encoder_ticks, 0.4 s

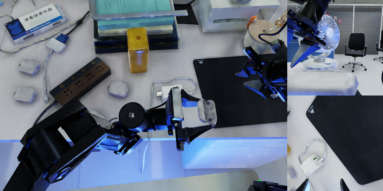R joints -16 76 65 -56 -25 34, 307 -312 143, 40 30 -86, -60 -63 -50, 35. L joints -55 136 65 91 39 -11, 218 -201 136, -9 -96 26, -100 10 1, 59. Camera 21 -2 688, 43 -7 -90, -11 -99 3
1865,2915,2788,1408,1760,2432,35,1421,3593,2788,3085,2494,1920,59

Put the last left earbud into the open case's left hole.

1709,2913,2630,1673,1711,1961,36,1421,3593,2788,3085,2495,1920,19
